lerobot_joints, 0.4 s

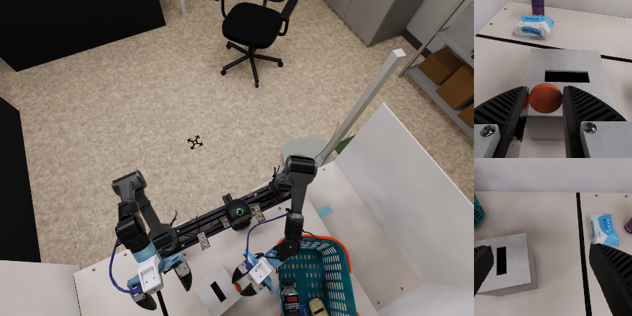R joints 1 41 -68 1 70 0, 210 -274 491, 78 4 -62, 4 -100 -1, 93. L joints -34 91 -62 -74 40 94, 279 -77 353, 17 -86 -49, -98 -21 3, 31. Camera 247 -72 1352, -38 18 -91, 43 90 0
{"right_j1.pos": 1.4, "right_j2.pos": 40.8, "right_j3.pos": -68.4, "right_j4.pos": 0.7, "right_j5.pos": 70.1, "right_j6.pos": 0.2, "right_grip.pos": 100, "left_j1.pos": -33.7, "left_j2.pos": 91.1, "left_j3.pos": -61.5, "left_j4.pos": -74.3, "left_j5.pos": 40.4, "left_j6.pos": 94.0, "left_grip.pos": 34}

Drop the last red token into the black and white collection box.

{"right_j1.pos": 1.4, "right_j2.pos": 40.8, "right_j3.pos": -68.4, "right_j4.pos": 0.7, "right_j5.pos": 70.1, "right_j6.pos": 0.2, "right_grip.pos": 100, "left_j1.pos": -39.2, "left_j2.pos": 96.1, "left_j3.pos": -63.1, "left_j4.pos": -84.5, "left_j5.pos": 38.5, "left_j6.pos": 104.6, "left_grip.pos": 27}
